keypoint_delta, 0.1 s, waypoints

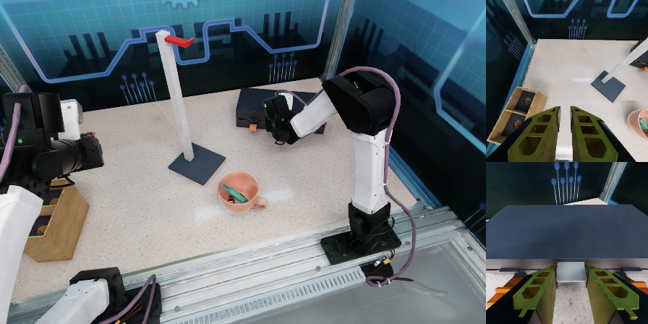R 134 629 757, 12 48 87, 99 -2 -12, 36. L -329 417 401, -21 64 74, 96 0 27, 14. Camera 694, 0 75 66, 100 0 0

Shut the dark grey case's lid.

R499511499503494501494497502 L499499501502500499501501499
